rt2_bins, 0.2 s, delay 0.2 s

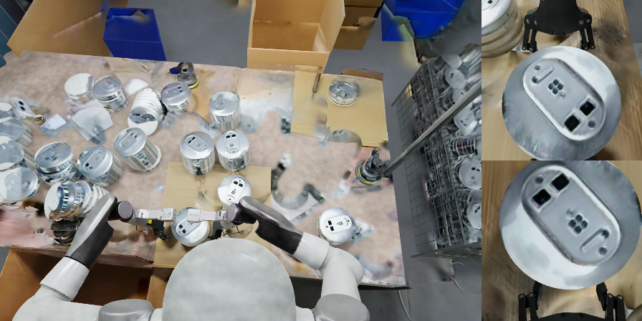R 321 100 38, 2 48 -88, 100 -4 1, 69. L 325 266 36, -2 -48 -88, -100 4 0, 69. Camera 70 -24 1214, 41 1 -91, 0 -100 -1

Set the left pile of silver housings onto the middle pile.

0 128 128 124 128 128 128 0 128 127 125 128 128 128 0
